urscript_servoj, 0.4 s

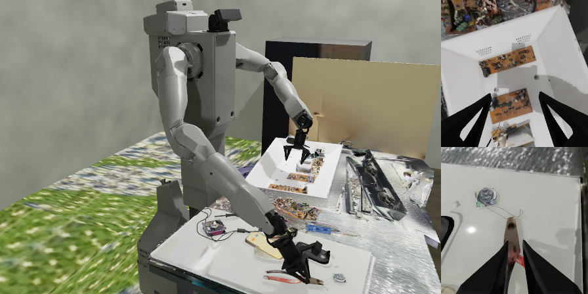R joints -47 -39 69 38 -60 -23 17, 758 -449 33, 56 14 -82, 24 -97 0, 25. L joints 23 73 -60 -108 10 13 50, 382 282 127, -3 -45 -89, -100 8 -1, 85. Torso joints -229. Base. Head 0 68. Camera 1114 -1492 888, -52 78 -34, 83 56 0
servoj([-0.8218, -0.6866, 1.1985, 0.6605, -1.0396, -0.3978, 0.2902]) # right
rq_move(183) # right
servoj([0.3999, 1.2756, -1.0503, -1.8890, 0.1693, 0.2209, 0.8643]) # left
rq_move(13) # left
set_torso([-0.229])
set_base([0.000, 0.000, 0.0000])
set_head([0.0000, 1.1810])

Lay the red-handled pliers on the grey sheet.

servoj([-0.8218, -0.6770, 1.2008, 0.6403, -1.0368, -0.3908, 0.2964]) # right
rq_move(198) # right
servoj([0.4219, 1.2020, -1.0687, -1.9223, 0.1156, 0.2950, 0.8874]) # left
rq_move(9) # left
set_base([0.000, 0.000, 0.0006])
